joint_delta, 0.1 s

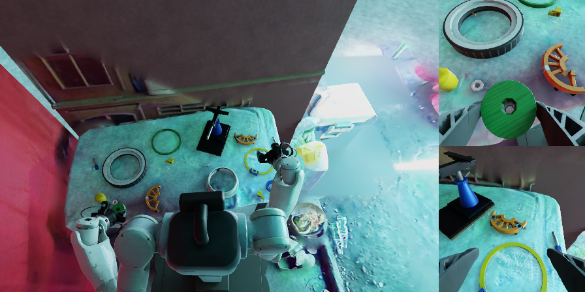R joints -92 -83 116 -117 -27 52 61, 453 -303 179, 77 22 -60, 26 -97 -2, 82. L joints 139 -77 -143 -128 1 43 -60, 205 412 118, 57 -12 -81, -19 -98 1, 58. Camera -169 -33 1320, 50 -3 -86, -5 -100 0

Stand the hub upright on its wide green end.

L490507512502474501513487
